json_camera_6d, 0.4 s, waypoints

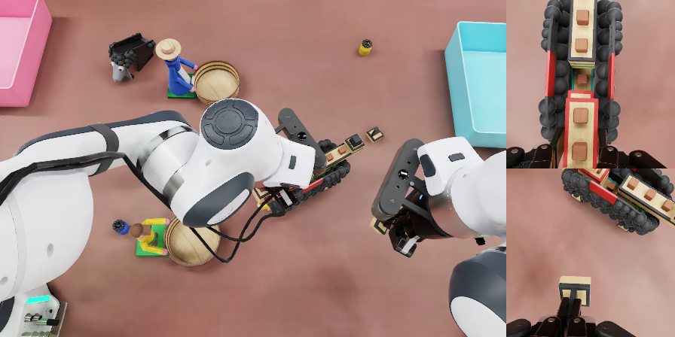R 245 96 666, -14 26 95, 48 -83 30, 6. L 53 32 784, 23 25 94, 50 80 -33, 31. Camera 896, -2 -36 -93
{"right": {"position": [0.245, 0.096, 0.666], "rotation": [-0.867, -0.498, 0.006, 0.477, -0.827, 0.298], "gripper": 0.006}, "left": {"position": [0.053, 0.032, 0.784], "rotation": [0.832, -0.552, -0.062, 0.504, 0.797, -0.334], "gripper": 0.031}}

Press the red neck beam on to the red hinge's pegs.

{"right": {"position": [0.245, 0.096, 0.666], "rotation": [-0.867, -0.498, 0.006, 0.477, -0.827, 0.298], "gripper": 0.000}, "left": {"position": [0.058, 0.029, 0.797], "rotation": [0.833, -0.549, -0.076, 0.502, 0.805, -0.317], "gripper": 0.000}}
